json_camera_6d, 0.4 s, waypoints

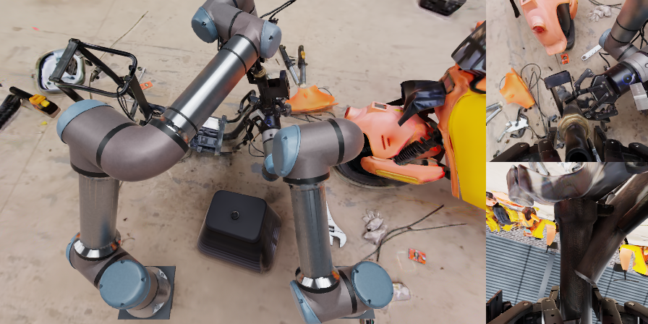R 93 -258 1074, -8 -89 44, -96 18 19, 42. L 50 -333 929, 25 41 88, -45 85 -27, 48. Camera 1201, 2 -51 -86
{"right": {"position": [0.093, -0.258, 1.074], "rotation": [0.251, 0.414, 0.875, -0.965, 0.182, 0.191], "gripper": 0.042}, "left": {"position": [0.050, -0.333, 0.929], "rotation": [0.858, 0.325, -0.398, -0.449, 0.852, -0.271], "gripper": 0.048}}

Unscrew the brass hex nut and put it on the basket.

{"right": {"position": [0.093, -0.258, 1.074], "rotation": [0.251, 0.415, 0.875, -0.964, 0.183, 0.191], "gripper": 0.002}, "left": {"position": [0.053, -0.329, 0.938], "rotation": [0.857, 0.326, -0.400, -0.451, 0.850, -0.272], "gripper": 0.048}}
